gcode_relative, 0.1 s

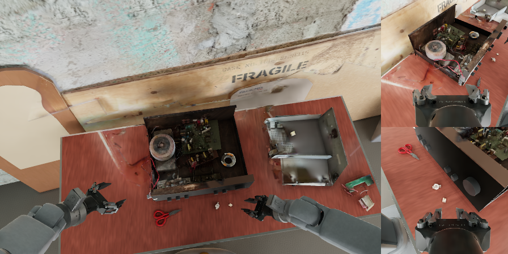R 295 -153 60, 26 51 -82, 89 -45 0, 33. L 325 312 233, 45 -45 -77, -71 -71 0, 80. Camera 71 43 1331, 41 1 -91, -3 -100 -2

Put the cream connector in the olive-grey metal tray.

T1 G91 G1 X-0.6 Y2.6 Z-1.8 A0.0 B0.0 C0.0 S33.3
T2 G91 G1 X0.0 Y0.0 Z0.0 A0.0 B0.0 C0.0 S81.1
